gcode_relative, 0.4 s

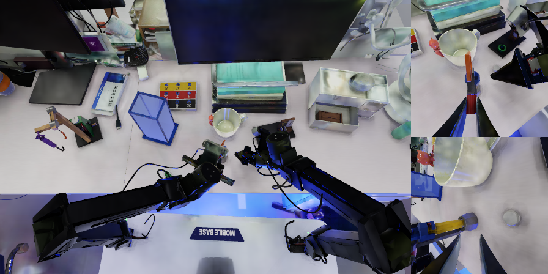R 277 -72 58, 34 66 -67, 8 -73 -68, 25. L 244 9 112, 70 -37 -61, -44 -90 3, 13. Camera 7 5 866, 38 5 -92, 5 -100 -4

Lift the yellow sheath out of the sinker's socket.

T1 G91 G1 X-8.8 Y8.1 Z8.2 A-8.3 B-29.7 C23.1 S25.5
T2 G91 G1 X11.0 Y16.4 Z-0.4 A0.4 B-0.3 C-26.6 S0.0
